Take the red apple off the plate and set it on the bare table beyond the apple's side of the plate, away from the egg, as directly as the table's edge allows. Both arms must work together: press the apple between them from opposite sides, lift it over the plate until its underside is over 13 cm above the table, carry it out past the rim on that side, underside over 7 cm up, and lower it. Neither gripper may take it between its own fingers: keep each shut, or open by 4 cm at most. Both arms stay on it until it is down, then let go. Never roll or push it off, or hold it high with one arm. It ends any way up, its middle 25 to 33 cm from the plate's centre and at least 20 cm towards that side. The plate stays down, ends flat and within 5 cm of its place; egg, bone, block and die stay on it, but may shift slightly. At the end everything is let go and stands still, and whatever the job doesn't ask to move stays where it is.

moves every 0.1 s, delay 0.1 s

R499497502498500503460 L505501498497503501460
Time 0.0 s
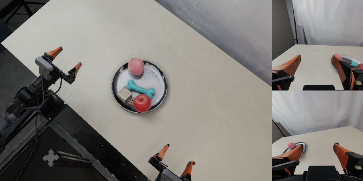C573 R535746267554518582579523443100 L431746365563509578578501437100

R498495503497499507460 L509501496494505502460
R497490508494499512460 L517503492489510505460
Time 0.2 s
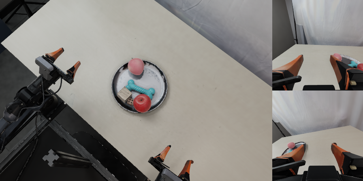C573 R535746268553521582578525443066 L432748365564512576577501436065

R497485512492498516465 L523501488485513506466
R496484518490498520478 L527500486482514508478
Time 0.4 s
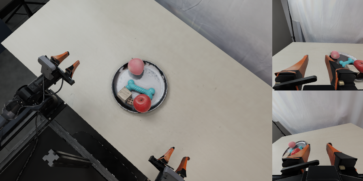C573 R535744270550531581576529442035 L436749362569523568571498429035

R496485521489498521492 L529500485482514509493
R496487525488499522500 L530502484482513511500
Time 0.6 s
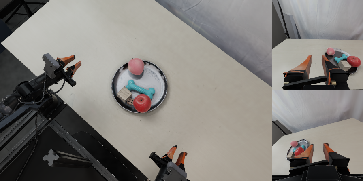C573 R534742272546539580573534441031 L439750360572531562566496425031

R496489528488499522500 L530503482483513511500
R497493532487500523500 L531504481484512513500
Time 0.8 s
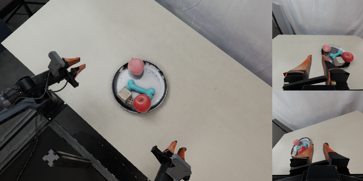C573 R534740277540550577569539439031 L444751358574542553560493421031

R497495535486500522500 L531505480485510514500
R497499538486499522500 L531507480488509515500
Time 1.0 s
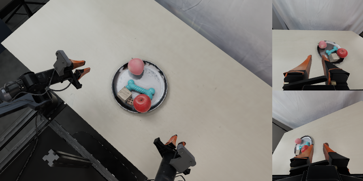C573 R534739282533560573564542436031 L449752354574553542555490417031

R496502540486499522500 L531508481491508516500
R495507542486499521500 L530509480493507516500
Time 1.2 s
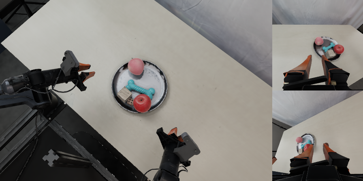C573 R533739290522571566557545432031 L455755349569564534551490414031

R494510542485500520500 L531509478495507516500
R495508529489500514500 L521505485497504511500
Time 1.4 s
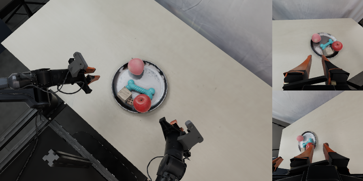C573 R533740296516577562554545429031 L458756346565570529548492413031

R495511528489500513500 L520506484499503510500
R494514531489500514500 L522508481500504511500
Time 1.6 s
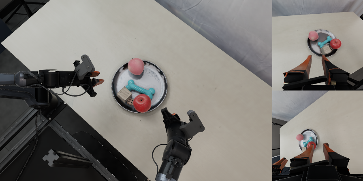C573 R533743300510582556550545426031 L461757344561574527547493412031

R495513528490500513500 L520507483500503509500
R493517529489500513500 L521508482501503509500
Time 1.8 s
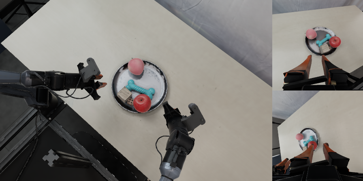C573 R532745306504586551547544423031 L464760341556579525545497411031

R491520531488500514500 L522511479502504511500
R492519528489500512500 L521508480502503509500
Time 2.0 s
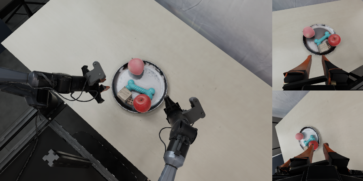C573 R531749312497590544543541420031 L468763336551583525543501410031

R490522527489501513500 L520509478504503508500
R489525527488501513500 L520512475505503508500
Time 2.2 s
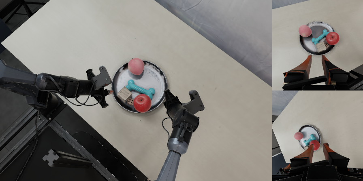C573 R530753316491592539540539417031 L471765333547585525540505409031

R490525526488501513500 L519512476505503508500
R489526524488500512500 L517511476505503507500
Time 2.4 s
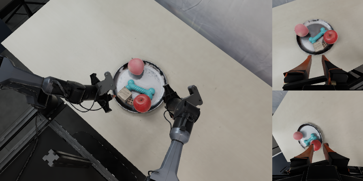C573 R529756320486593534537537415031 L473767329544586526539508408031

R489525520489500511500 L515510477506503506500
R489523517490500509500 L513509479506502504500
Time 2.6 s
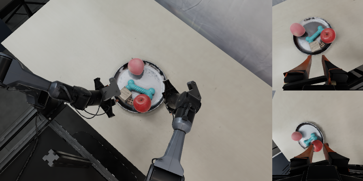C573 R528761324481594529535534413031 L475769325541587527536512407031

R490520514492500508500 L512507483505501503500
R492515510493500507500 L510505487504501502500
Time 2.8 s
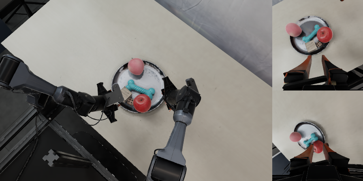C573 R527765326477594525533531411031 L477771322540587529534515407031

R493512508495500506500 L508504490503501502500
R494510506495500505500 L507503491503501501500
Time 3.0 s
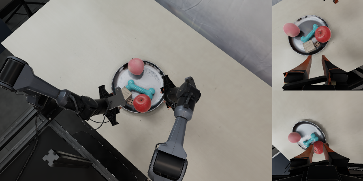C573 R526767328474594522532530410031 L478772320539587530533517407031

R494508505496500504500 L506502492503500501500
R494508504496500504500 L506501493503500500500
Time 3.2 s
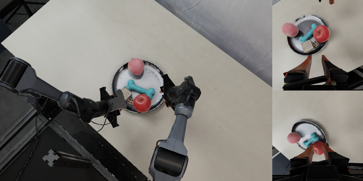C573 R525769329473594520531529410031 L478773319538587530533518407031

R494507504497500503500 L506501493503500500500
R495507504497499503500 L506501493503501500500
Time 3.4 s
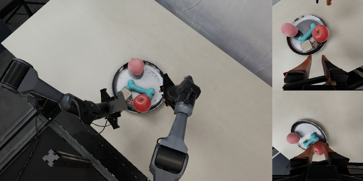C573 R525770329471594519531528409031 L479773318538587532532520407031

R495506504497499503500 L505501494
R496504502497500503500 L505500496
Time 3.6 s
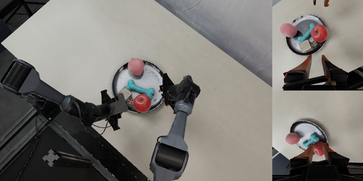C573 R525771330471594518531527409031 L479774317538587532532520407031

R496502501 L504498498
R497501500 L504498499
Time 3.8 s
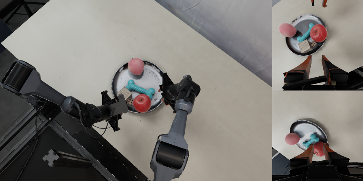C573 R524771330470594517530527408031 L479774317538587532531520407031

R497500500 L503498499
R497500500 L503498499
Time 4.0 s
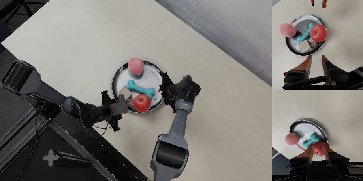C573 R524771330470594517530526408031 L479774317538587532531521407031

R497500500 L503498499
R498500500 L502498500
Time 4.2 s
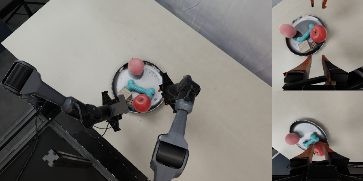C573 R524771330469594517530526408031 L480774316538586533532521407031

hold
hold
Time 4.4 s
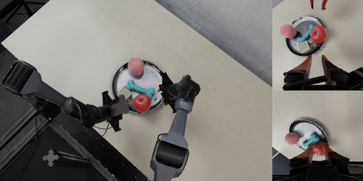C573 R524771330469594516530526408031 L480773316538586533532521408031

hold
hold
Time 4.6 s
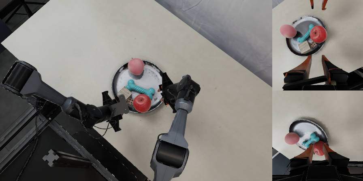C573 R524771330469594516530526408031 L480773316538586533532521408031

R498505499 L504504501
R496509498 L508508503
R492518497499499500500 L515515506
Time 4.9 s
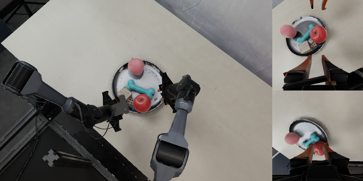C573 R523772330468594516530526408031 L480774317537586534531523408031

R490526496 L520521508
R489531499 L522525509
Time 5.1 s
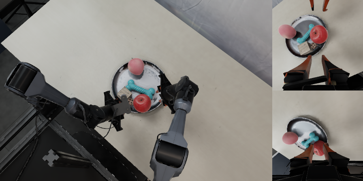C573 R521775329468594514530524408031 L483778318537586535531523408031

R488533501500499500500 L522526509
R490528502 L518522508
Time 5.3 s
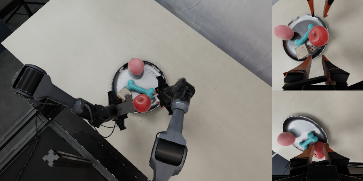C573 R519780329467594513530524408031 L486782320537586535531524408031

R492523502 L515517506
R493516501 L513511505
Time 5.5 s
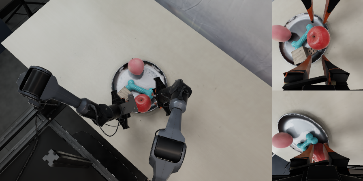C573 R517784329467593513531524408031 L489786321537586534531523408031

R493512500 L512507504
R491508498 L513503504
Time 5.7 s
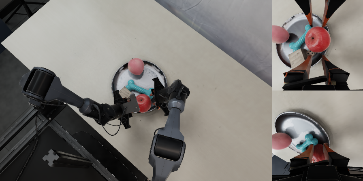C573 R516785329467593513531524408031 L490787322537586534531523408031

R489506496 L515501504
R488503495 L515499504
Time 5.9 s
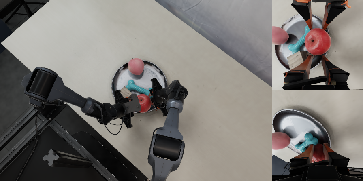C573 R514787329467593513531524408031 L492787323538586534532522408031

R488500494 L515499505
R488496493500501500500 L512495505500501499500
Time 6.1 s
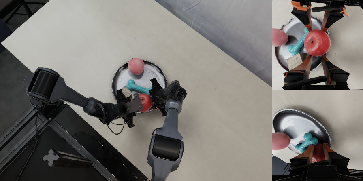C573 R515787330469594516530526408031 L493788323537586534531523408031

R486492491500501501500 L511489504
R486484490500501502500 L510479502501503498500
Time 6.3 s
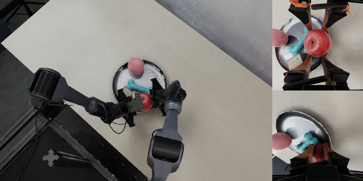C573 R515785330470594518529527408031 L494788324535587535531525408031

R486477489500501502500 L510471501501504497500
R486469489501503502500 L510459501502506496500
